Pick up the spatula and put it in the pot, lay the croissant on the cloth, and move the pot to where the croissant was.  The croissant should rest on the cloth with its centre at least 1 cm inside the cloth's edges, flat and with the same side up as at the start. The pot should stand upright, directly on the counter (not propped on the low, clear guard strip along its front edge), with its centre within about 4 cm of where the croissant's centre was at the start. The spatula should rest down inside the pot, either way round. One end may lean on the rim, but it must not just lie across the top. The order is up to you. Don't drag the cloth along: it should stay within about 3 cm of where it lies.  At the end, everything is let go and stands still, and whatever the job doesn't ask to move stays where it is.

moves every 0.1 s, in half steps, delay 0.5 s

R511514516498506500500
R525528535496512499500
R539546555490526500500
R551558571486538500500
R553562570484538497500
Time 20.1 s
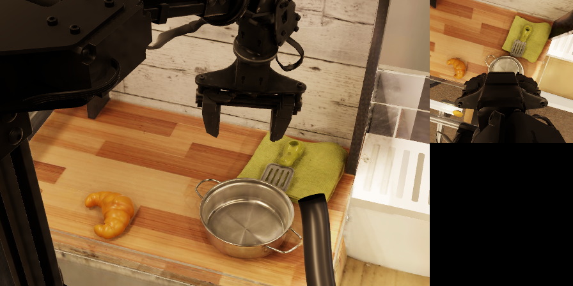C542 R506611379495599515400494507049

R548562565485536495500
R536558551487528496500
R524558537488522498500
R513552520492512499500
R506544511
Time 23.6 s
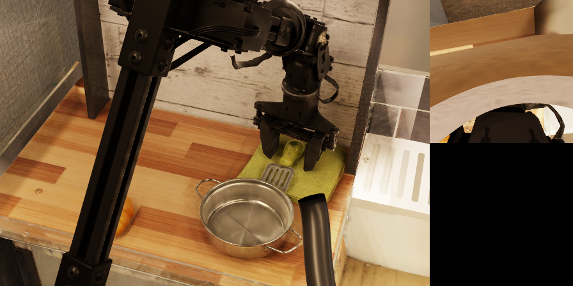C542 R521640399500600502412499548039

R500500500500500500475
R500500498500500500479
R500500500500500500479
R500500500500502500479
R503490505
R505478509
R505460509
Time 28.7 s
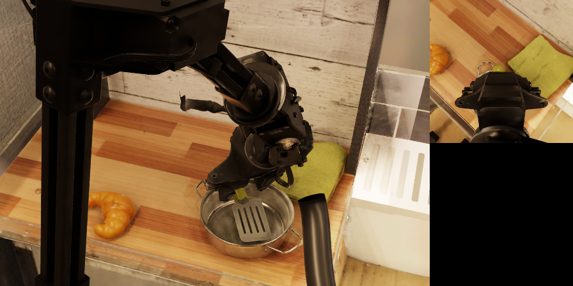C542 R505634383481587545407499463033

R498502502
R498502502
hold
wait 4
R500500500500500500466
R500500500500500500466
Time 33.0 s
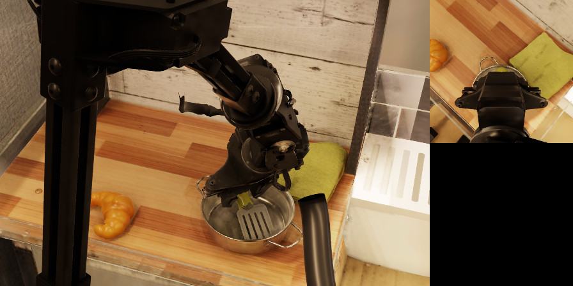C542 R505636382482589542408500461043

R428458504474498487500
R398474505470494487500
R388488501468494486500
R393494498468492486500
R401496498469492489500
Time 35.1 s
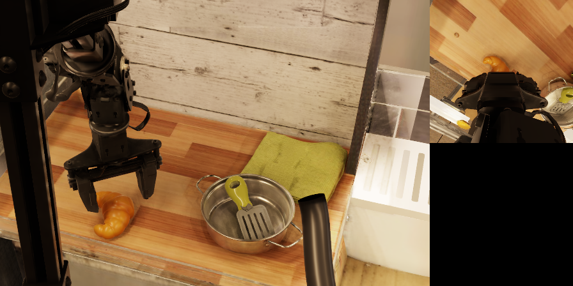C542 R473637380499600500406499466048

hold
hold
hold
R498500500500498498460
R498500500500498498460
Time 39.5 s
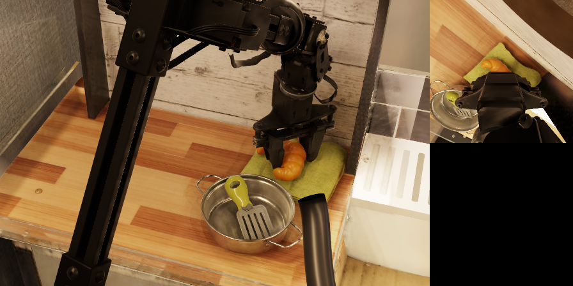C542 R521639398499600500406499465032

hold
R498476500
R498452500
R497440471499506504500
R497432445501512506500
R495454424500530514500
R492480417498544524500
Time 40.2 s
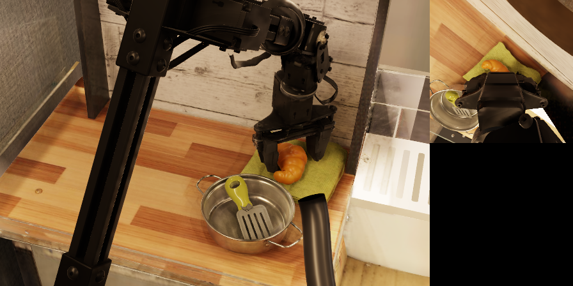C542 R521639398499600500406499465048

R491500423494546525500
R493508434492540521500
R491514460496524513500
R490520478499510506500
R493514493
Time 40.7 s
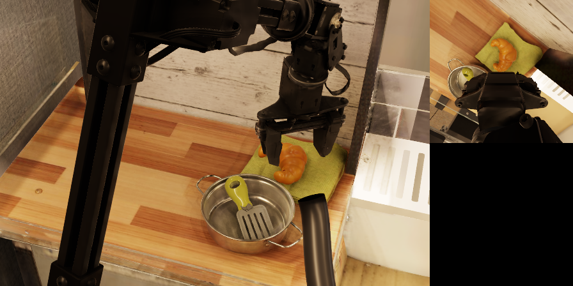C542 R520629385491600499403491479048

R496504499
hold
hold
R496514501502504502480
R494526501504506503480
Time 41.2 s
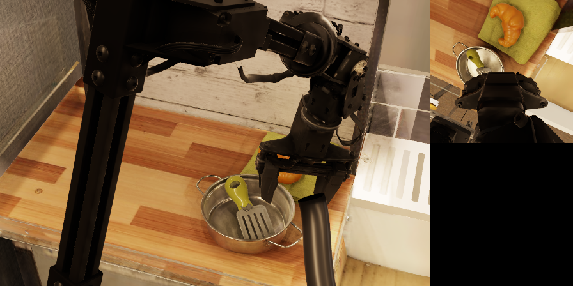C542 R518632375481598497402481496048

R492530497502504502488
R491532494
R492526497
R492522499
R494514499
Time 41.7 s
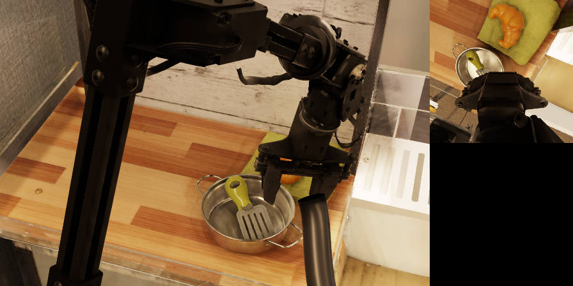C542 R518633376481598500402481497030

R496506499
R496502499
R496502499
R496502499
R496504499
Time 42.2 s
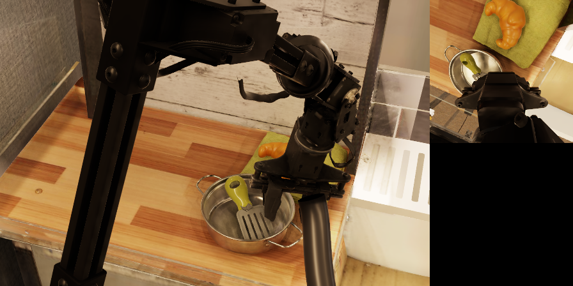C542 R518638376481598500402481499028

hold
hold
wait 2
R500500502500500500471
R500500502500500500471
R500500500500500500484
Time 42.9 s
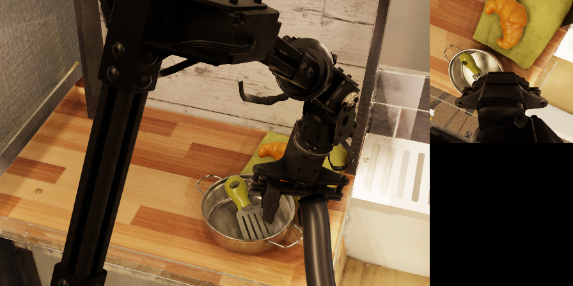C542 R517639375480598500402480499028

R500500500500500500495
R500500502500500500495
R500500500500500500495
R492476501
R483454503
R450452506
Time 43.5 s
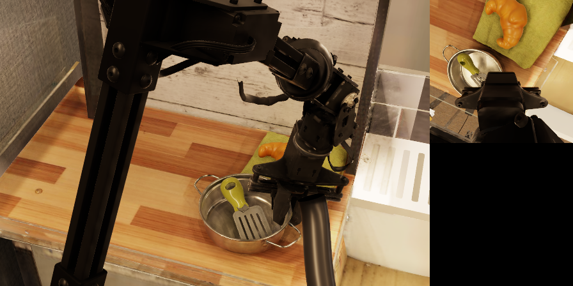C542 R517639375480598500402480499005

R423456513
R409474513
R412484516
R421490513
R427490514
R435494513
R439496512
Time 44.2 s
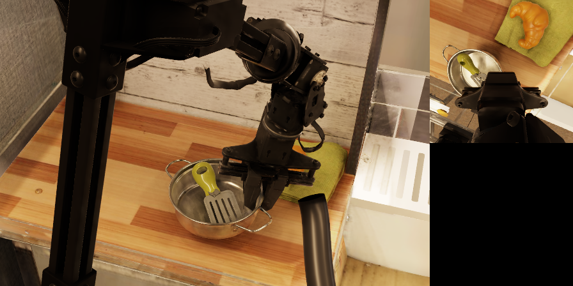C542 R505633376479598498402479500005

R450506510
R460514509
R475520506
R486524502
R494524501
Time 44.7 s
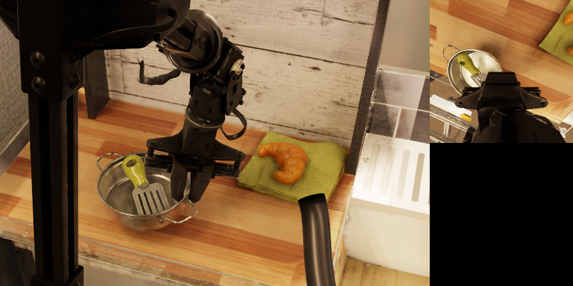C542 R488633379480598498402480499005

R496520499
R498508500
hold
hold
hold
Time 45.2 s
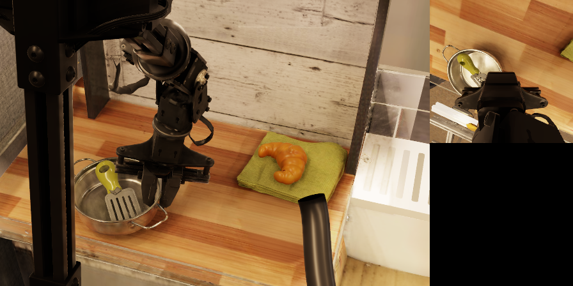C542 R483638380480598500402480499005

hold
R498498502500500500540
R498498502500500500540
R502474500500500500534
R510446502500500500514
R512426500
R513414504
R512422504
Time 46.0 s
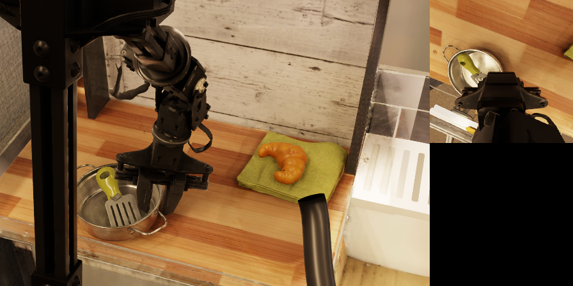C542 R482639380480598500402480499034

R512432504
R510460502
R510482502
R509494497
R506492499
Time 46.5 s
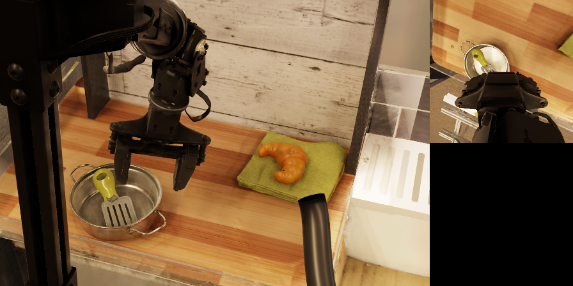C542 R482625380478598499402478498048

R507494497
R507494497
R506496499
R504496501
hold
hold
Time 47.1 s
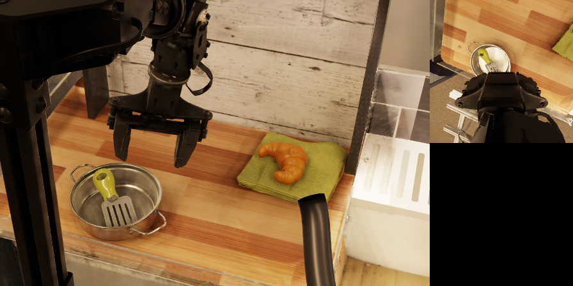C542 R482621380479598499402479498048

hold
hold
hold
hold
hold
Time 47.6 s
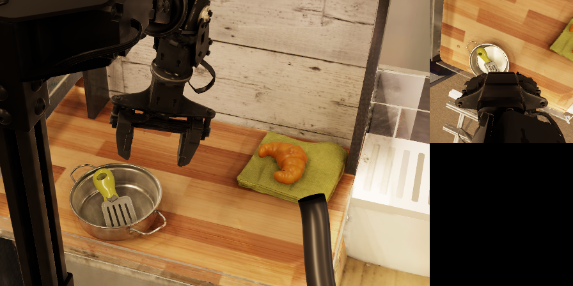C542 R483620380479598499402479498048

hold
hold
hold
hold
hold
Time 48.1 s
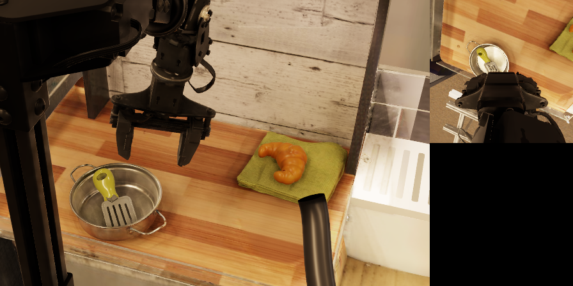C542 R483620380479598499402479498048

hold
hold
hold
hold
hold
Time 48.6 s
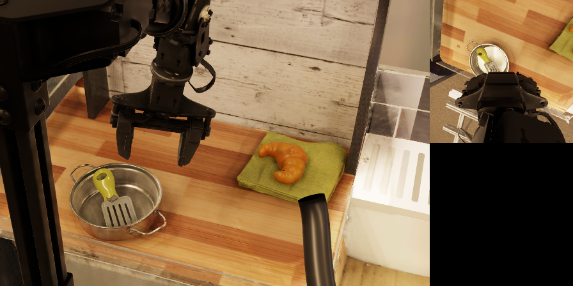C542 R483620380479598499402479498048

done
